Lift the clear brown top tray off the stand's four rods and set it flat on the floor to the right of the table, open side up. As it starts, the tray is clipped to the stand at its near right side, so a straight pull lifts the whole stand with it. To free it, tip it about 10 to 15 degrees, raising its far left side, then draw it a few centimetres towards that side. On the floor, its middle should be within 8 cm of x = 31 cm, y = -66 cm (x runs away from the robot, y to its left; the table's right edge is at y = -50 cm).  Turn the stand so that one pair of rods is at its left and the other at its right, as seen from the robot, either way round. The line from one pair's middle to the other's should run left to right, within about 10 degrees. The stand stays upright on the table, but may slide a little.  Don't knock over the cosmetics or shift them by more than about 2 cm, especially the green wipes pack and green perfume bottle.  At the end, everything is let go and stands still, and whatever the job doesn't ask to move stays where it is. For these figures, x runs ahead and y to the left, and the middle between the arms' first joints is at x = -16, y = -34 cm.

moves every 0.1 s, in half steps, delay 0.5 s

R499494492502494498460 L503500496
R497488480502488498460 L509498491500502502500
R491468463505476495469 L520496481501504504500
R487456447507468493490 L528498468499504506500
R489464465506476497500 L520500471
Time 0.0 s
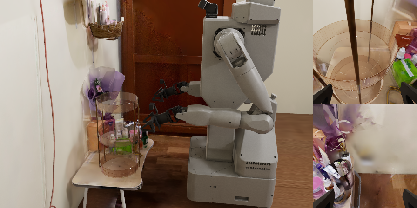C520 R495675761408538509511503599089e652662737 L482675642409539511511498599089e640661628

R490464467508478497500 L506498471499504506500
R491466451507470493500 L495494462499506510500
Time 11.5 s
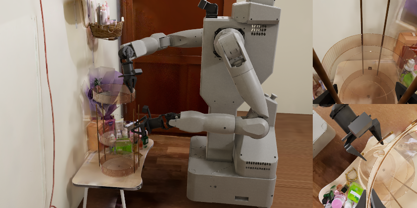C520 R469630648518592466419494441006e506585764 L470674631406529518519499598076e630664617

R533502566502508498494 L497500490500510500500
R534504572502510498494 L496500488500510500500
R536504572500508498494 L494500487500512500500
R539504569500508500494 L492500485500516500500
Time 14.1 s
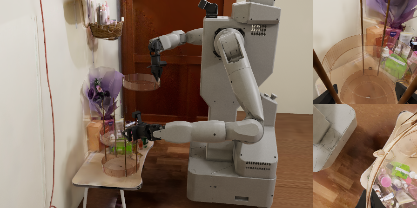C520 R505631705512593465409496459006e542587823 L464674620432529568571500571076e610655580

R518540546502510498494 L485500492500514500500
R520548546502510500494 L483496492502516500500
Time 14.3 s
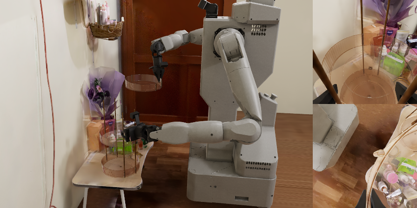C520 R507634711511593465407497463006e548587827 L463674619436529571574500567076e607654577

R523556555502512500494 L481500492500520500500
R520544548501510496494 L481498494500512500500
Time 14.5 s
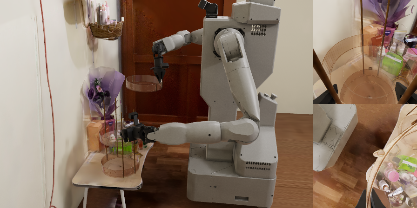C520 R508637714509593464406496466006e553588830 L462674619440529575578500563076e603653576

R522544545501510496494 L481498494500512500500
R518546548500512498494 L481496494500516500500
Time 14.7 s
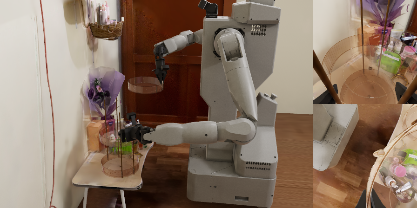C520 R510641720509593464405498470006e560589833 L461674618444529578581500559076e600652574

R521554556500512500494 L479500495500520500500
R522544545502510498494 L481498496500514500500
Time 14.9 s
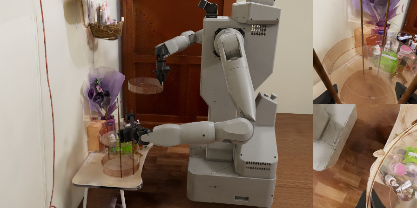C520 R511644723506593463404496472006e564589835 L460674617449529581585500553076e596651572

R524546545501510496494 L483498496500512500500
R522548547502512498494 L483496496502512500500
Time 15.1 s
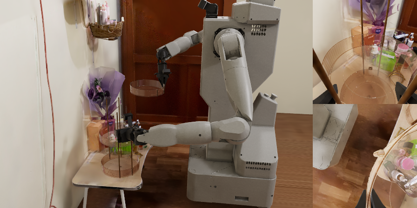C520 R513649728507593464403498476006e569590838 L459674617453529584587500549076e592650571

R523556555502514498494 L481500496500516500500
R520542546501510496494 L484498498500510500500
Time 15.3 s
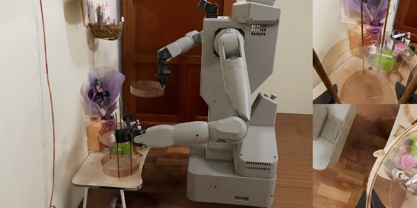C520 R513652731504593463402496479006e574590839 L457674616458529586590500543076e588649570

R522544545501508496494 L484498500500510500500
R520550548502510498494 L484498500502510500500
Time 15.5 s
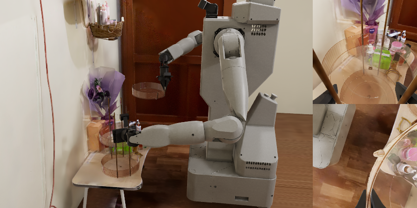C520 R515657736503593463401497483006e579589841 L456674616463529588592500538076e584649569

R523556555502514500494 L484500500500514500500
R522542545502510498494 L486498502500510500500
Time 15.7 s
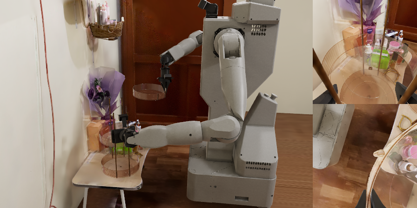C520 R516660739501593462401496486006e583589842 L455674616468529590594500534076e581648569

R524546547501510496494 L488498502500508500500
R522552547500510498494 L488496504502510500500
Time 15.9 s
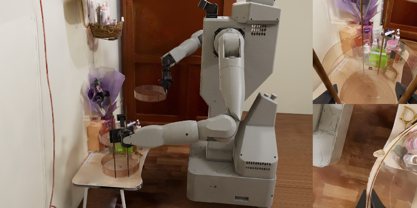C520 R518664744501593463401497490006e588589843 L454674615472529591596500530076e577647569

R523558553500514498494 L486498504502512500500
R524544541501510496494 L488500504502510500500
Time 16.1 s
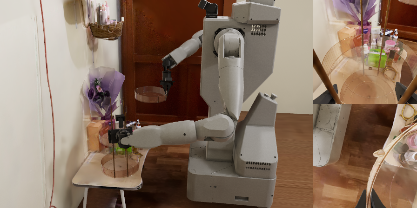C520 R518668747499593462400496493006e591588844 L453674615475529592597500526076e574647569

R523550539501510496494 L490498503500508500500
R519556536500510498494 L488496504502508500500
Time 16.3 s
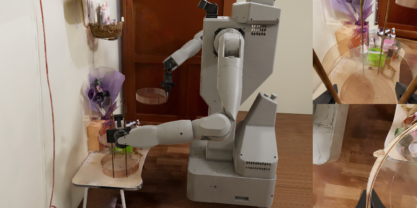C520 R520673753498593463400497497006e595587845 L452674615479530593598500522076e571646569

R520566542500512498494e524514499 L488498504502510500500e467482494
R520550532501510496494e520514497 L491498505502508500500e474482489
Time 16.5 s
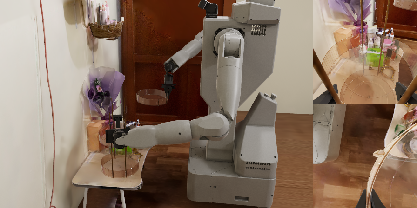C520 R520676756496593462400495500006e597587845 L451674615482529594598500519076e569646570

R522562529501512496494 L492500503500508500500
R524578529499512496494 L492498497500508500500
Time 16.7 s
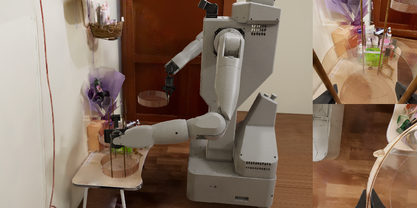C520 R522681761495593463400497504006e600587846 L450674615485529594599500516076e566645570

R527586533501512494494 L492498503500510500500
R519556520501508496494 L493498505500506500500e479484493
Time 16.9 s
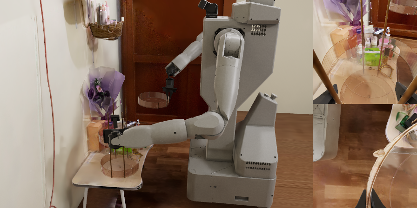C520 R522685763493593463400496507006e601587846 L449674615488529595599500513076e563644570

R511554507500508498494 L495498505502506500500e482482488
R507564505498510498494 L494500503500506500500
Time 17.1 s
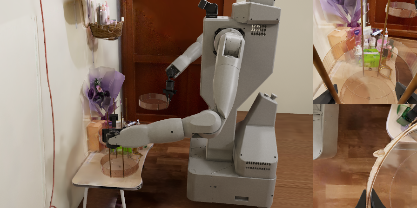C520 R522689766492593463401495511006e603588845 L449674615491529595600500510076e561643570

R506580511500510498494 L492498497500506500500
R515560508499506496494 L494496503
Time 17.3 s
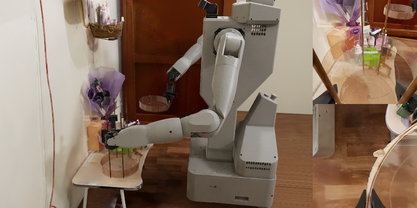C520 R524696770490593464401496516006e604589845 L448674614493529595600500507076e559642570

R516560500499506496494e498536488 L497498506e487484490
R508566497500508498494e496544484 L495498505502504502500e488480485
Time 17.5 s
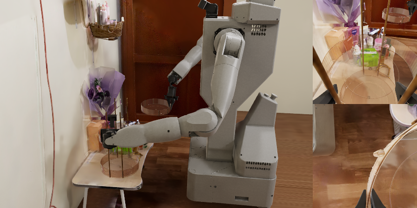C520 R526702772491593465402497519006e603591845 L448674615495529596600500505076e557641569

R502586500500512498494
R519572493499506494494 L496498499
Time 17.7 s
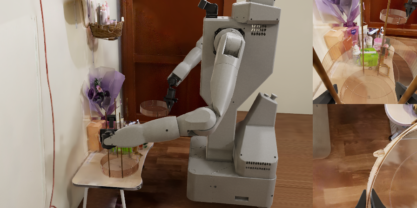C520 R523707773487593465403495523006e602593844 L447674615497529596600500503076e555639569

R521564489499504494494 L498496502500500500515
R506568487500508498494 L499496504500500500515
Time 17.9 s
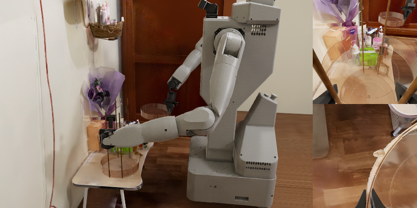C520 R525713774488593465403497525006e601596843 L447674615498529596600500502076e554639569

R496580497500510500494 L499498504502500500511e494484487
R505556489 Le494480483
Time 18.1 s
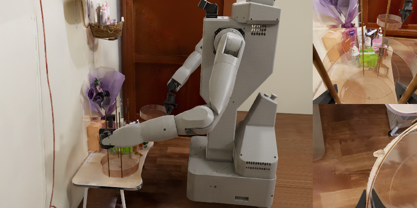C520 R522718775485593466404495529006e600600842 L447674615500529596600500501076e553637568

R510556487500506498494 L497494492
R506568487500508498494 L493488493
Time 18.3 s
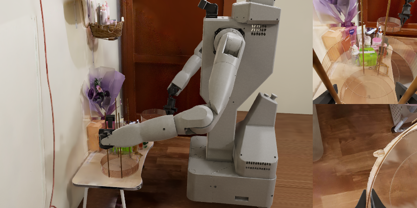C520 R524726774487593466405498530006e599604840 L446674615500529596600500500077e553637567

R501582496502510498494 L498496498
R506558487 L503504504
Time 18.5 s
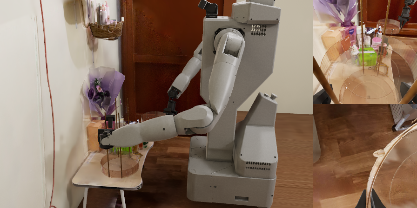C520 R523732775484593467406496534006e597608839 L447675616500529596600499500089e553637567

R508556483498504498494e500546472 L502504500e496484486
R504566485498506498494e499554466 L501502492e494480485
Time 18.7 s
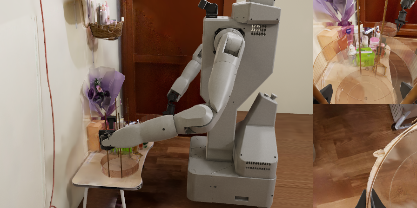C520 R522737773484593466407497536006e596612836 L448676617501529596600498499089e553635566

R503584496502510498494 L498496482
R520566485499504494494 L496492482
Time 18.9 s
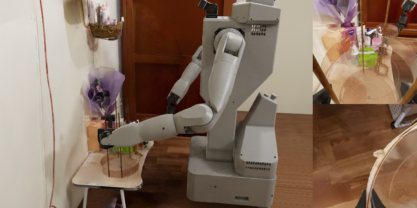C520 R521743774482593468408496539006e594615834 L447674615500529596600500500089e552635565

R516560482497504496494 L497496480
R506566485498506498494 L499500474
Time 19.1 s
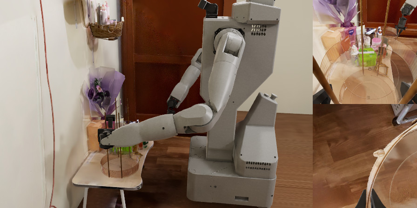C520 R521749772482593467409497541006e593620832 L447674616500528596600499500089e552634565

R499580494502510500494 L499500466
R500556488500506500494 L499496474e498480482
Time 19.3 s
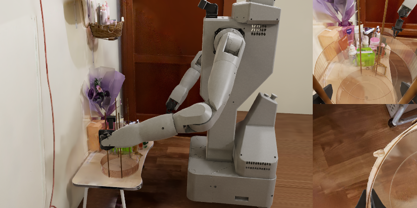C520 R518754773479593468410495544006e593624829 L448675616501529596600498499089e552633564

R504556483500506498494 L499494474500494502500e505476475
R506566483498508498494 L499494466498490502500
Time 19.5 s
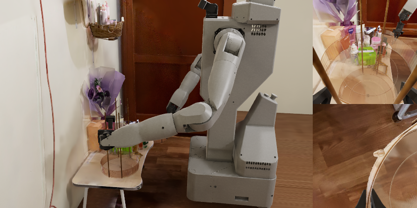C520 R520761771481593468411497546006e592629825 L447675614500529596600499500089e552632563

R503582494502510498494 L501496464498490500500
R506558487 L507504475498494498500
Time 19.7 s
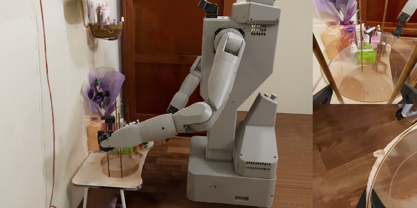C520 R519767772480593469412497548006e591632822 L447675611501529596600499500089e552632563

R506554481500504498494e499544450 L506506487
R502556482498506498494e501544443 L505502491502496500500
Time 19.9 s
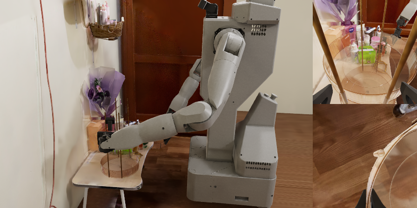C520 R518772770478593469414496550006e589637818 L447675609500528596600499500089e552630562

R503562496502508498494 L503500492
R516554486 L505504493e506488487
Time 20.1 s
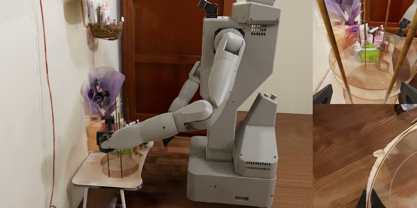C520 R517778771477593470416496553006e588640814 L446674606496529596600500504089e552628560

R516542484498502498494 L503502494500498500500e504484485
R511534489 L503500492
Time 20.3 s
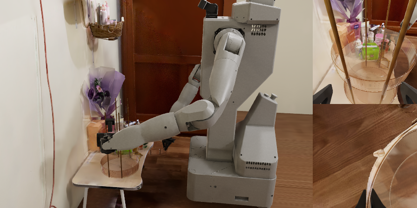C520 R517784769477593471417497555006e587645809 L447674603495530595600500506089e554628558

R509528493500502498494 L499496496
R508524497
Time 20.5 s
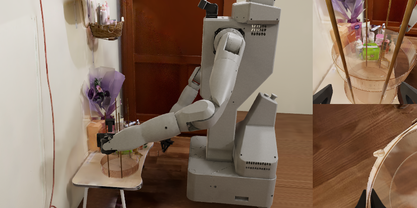C520 R514789770475593472419496558006e587649804 L447674603493529595600500507089e554627558

R507520495500502498494
R507520495
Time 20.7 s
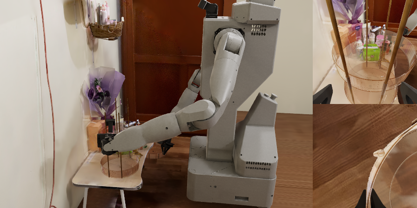C520 R515793769476593472419496559006e586651800 L448675603493528596600499508089e555627557

R507518493
R509520493500502498494
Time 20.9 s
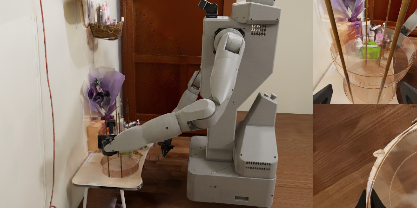C520 R515796768475593472420496559006e585653796 L448675602493529595600499508089e555626556

R509514495
R509508495
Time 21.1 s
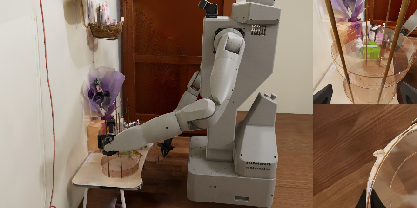C520 R515798768475593472420497560006e584654794 L448675602493529595600499508089e555626556

R512504498 Le497492494
R510504499 Le497492494
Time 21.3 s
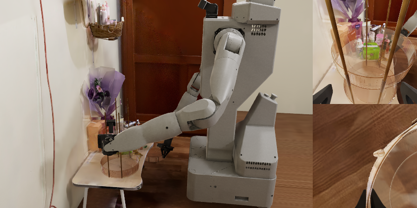C520 R514799768475593472420497560006e583655792 L448675602492529595600499508089e555626556

R510504501
R510504501
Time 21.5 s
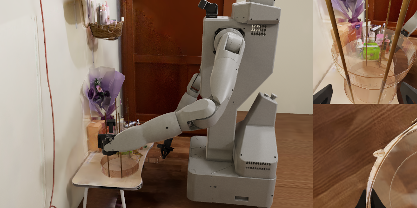C520 R514801767475593473421497561006e583656790 L448675602492529595600499508089e555626556

R508502499
R506502499
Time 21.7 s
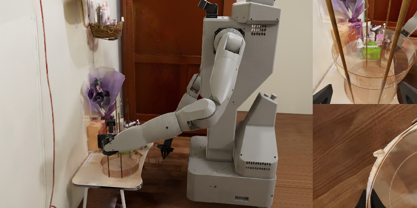C520 R514801767475593473421497561006e583657790 L448674602492529595600500508089e555625556

hold
hold
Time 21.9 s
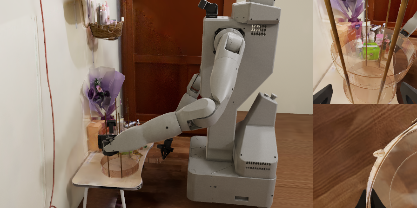C520 R514801767475593473421497561006e583657790 L448675602492529595600499508089e555625555

hold
R502502500
